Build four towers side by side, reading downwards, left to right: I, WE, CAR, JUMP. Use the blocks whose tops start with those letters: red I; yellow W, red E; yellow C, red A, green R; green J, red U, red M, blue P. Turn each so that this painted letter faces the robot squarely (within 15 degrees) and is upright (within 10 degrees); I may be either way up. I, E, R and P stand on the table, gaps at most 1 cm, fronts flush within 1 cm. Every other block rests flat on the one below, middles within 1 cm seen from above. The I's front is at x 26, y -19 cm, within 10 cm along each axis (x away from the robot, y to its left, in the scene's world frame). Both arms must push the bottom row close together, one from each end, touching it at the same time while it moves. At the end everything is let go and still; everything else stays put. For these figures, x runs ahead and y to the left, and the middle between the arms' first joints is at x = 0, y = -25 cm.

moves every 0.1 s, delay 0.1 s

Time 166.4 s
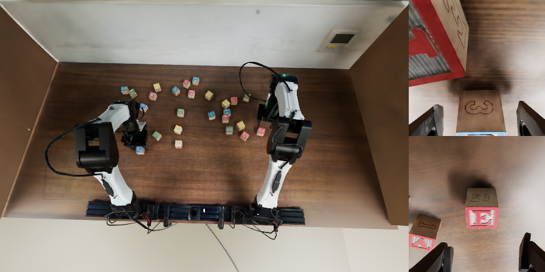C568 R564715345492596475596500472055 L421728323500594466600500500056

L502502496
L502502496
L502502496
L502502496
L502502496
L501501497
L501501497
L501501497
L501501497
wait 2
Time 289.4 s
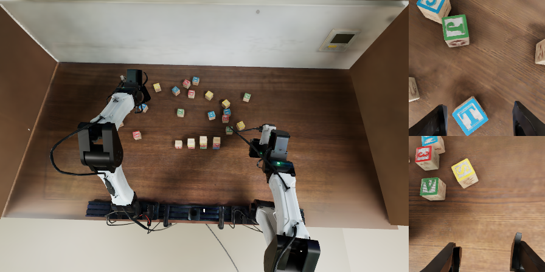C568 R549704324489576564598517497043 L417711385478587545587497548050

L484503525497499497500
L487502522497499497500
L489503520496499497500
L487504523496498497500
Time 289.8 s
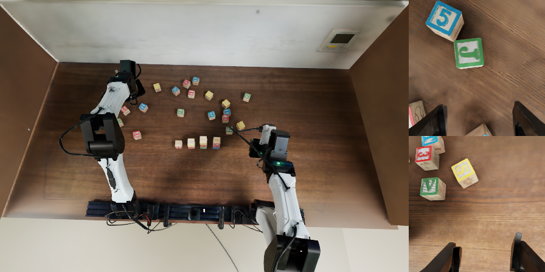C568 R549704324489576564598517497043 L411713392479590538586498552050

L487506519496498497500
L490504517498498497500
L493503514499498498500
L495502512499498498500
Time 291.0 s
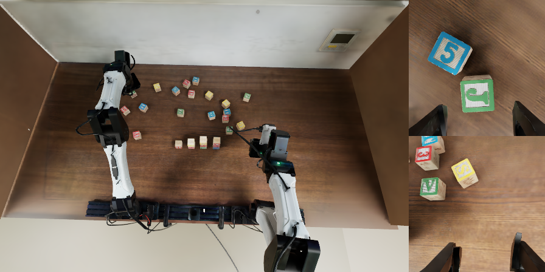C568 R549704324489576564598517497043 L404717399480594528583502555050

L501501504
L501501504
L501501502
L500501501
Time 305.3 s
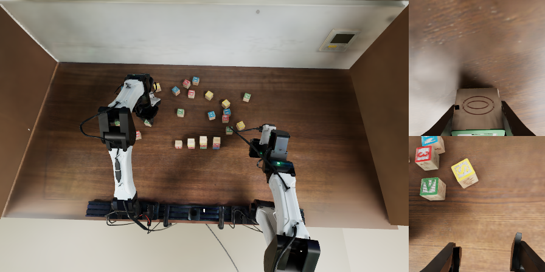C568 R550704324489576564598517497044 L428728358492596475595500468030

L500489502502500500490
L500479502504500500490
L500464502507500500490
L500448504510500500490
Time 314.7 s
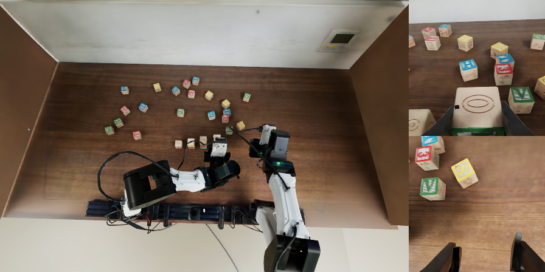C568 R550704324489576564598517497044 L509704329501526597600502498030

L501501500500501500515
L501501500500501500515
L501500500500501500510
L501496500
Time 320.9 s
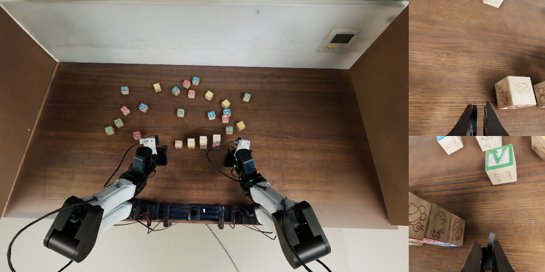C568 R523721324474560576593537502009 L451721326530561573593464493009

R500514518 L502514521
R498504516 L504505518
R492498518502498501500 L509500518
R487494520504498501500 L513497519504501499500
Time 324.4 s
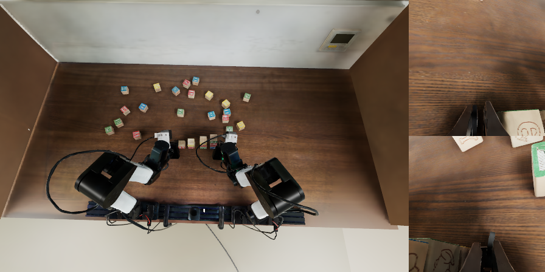C568 R511727332473560576593537504009 L464728334530561573593464491009

R493502499 L507501500
R492502499 L507500500
R492502498 L507501500
R493502498 L508500500
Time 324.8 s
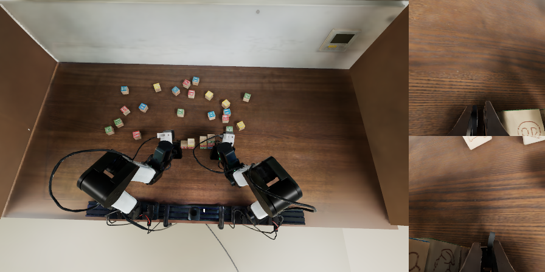C568 R508727332473560575593537504009 L467728333530561573593464491009

R493501499 L507501500
R493501499 L507500500
R494501499 L506501500
R495502498 L505500500
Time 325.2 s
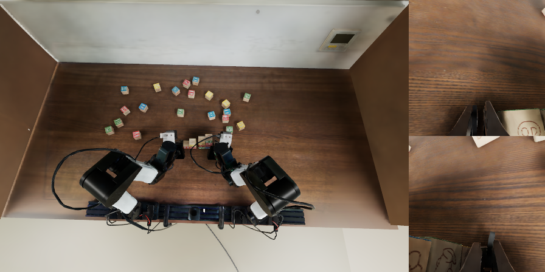C568 R506727332473560576593537504009 L470728333530561573593464492009

R497502498 L502500500
R498502498
R500502499
R500502499
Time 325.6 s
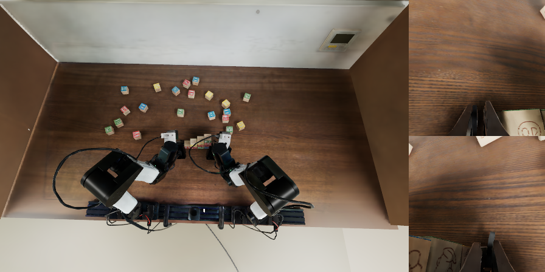C568 R505727332473560576593537503009 L470728333530561573593464492009

R500502499
hold
hold
hold
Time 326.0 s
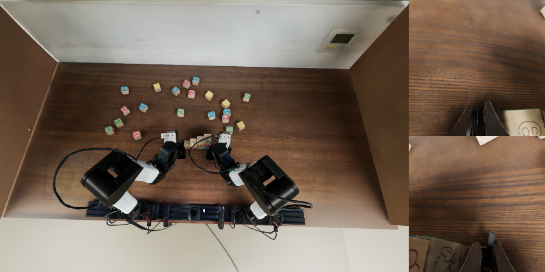C568 R505728332474561575593537503009 L470728333530562573593464492009

hold
R504499499 L496499500
R508498500 L492498500
R516495498 L484495498
R523491495 L477492495
R532484491 L469486490
R536482486 L465484485500504500500
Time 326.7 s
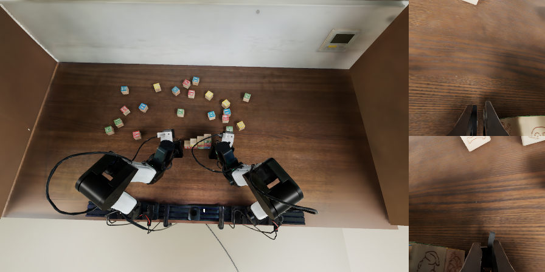C568 R512725332476561575593537500009 L463725334527562574593464496009

R528484487501496500500 L473485487501505500500
R530478485501495501500 L471479485501506500500
R538475481500495500500 L464475481500506500500
R542463482502495501540 L459463482502506499540
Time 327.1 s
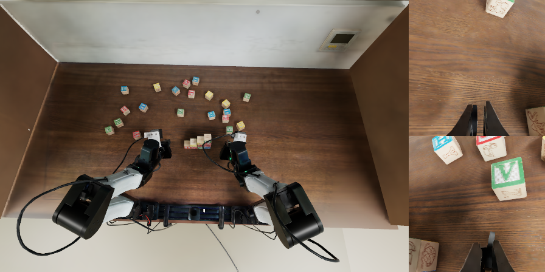C568 R525719328479563574593536495009 L449719330524564573594465500009

R537456485504493501540 L464456485504508499540
R528453489505491501540 L474453489505510499540
R520443498508490501540 L482443498509511498540
R510448502509490501540 L492449501509511499540
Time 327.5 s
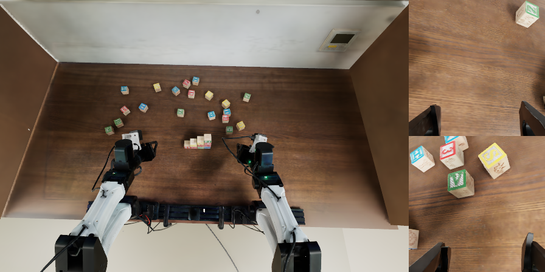C568 R540707321480566572593537492078 L435707325523566571593464503079

R503458502508490501524 L498459501507511499523
R497474501506491501509 L503475501506509499508
R496484501505493500500 L504484501505507500500
R496490501505495500500 L505491500504506500500
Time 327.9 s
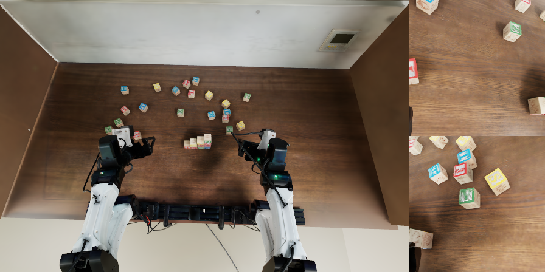C568 R541699322476563573593538498100 L433699325527564572593464497101

R498491501504497500500 L504492501504504500500
R498492501504497500500 L503491501504504500500
R498491501504497500500 L503491501504504499500
R499493501503498500500 L502493501503503499500
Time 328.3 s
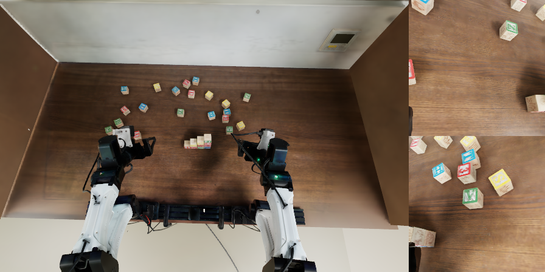C568 R541698322474562574593538500100 L434698325529563572593464494101

R500495501 L501495501
R500497501 L501497501
hold
hold
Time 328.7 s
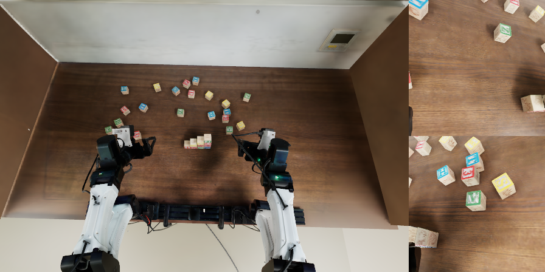C568 R541697322473561575593538502100 L434697325531562572593463492101

hold
hold
hold
hold
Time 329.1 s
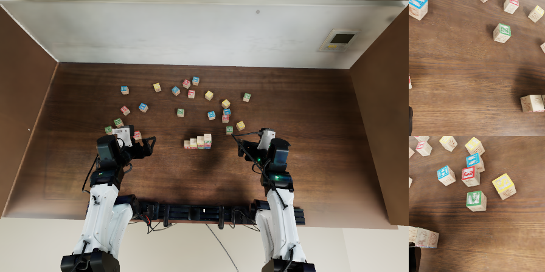C568 R541697322473561575593538502100 L434697325531562572593463492101

hold
hold
hold
hold
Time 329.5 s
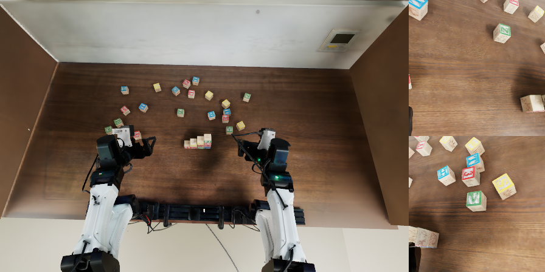C568 R541697322473561575593538502100 L434696325531562572593463492101

hold
hold
hold
hold
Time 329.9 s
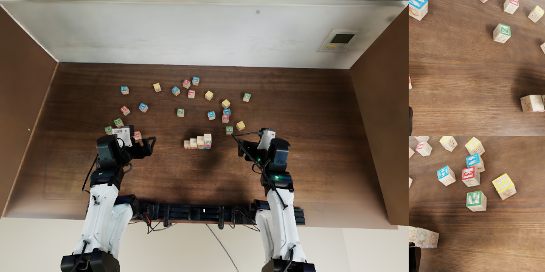C568 R541697322473561575593538502101 L434696325531562572593463492101

done
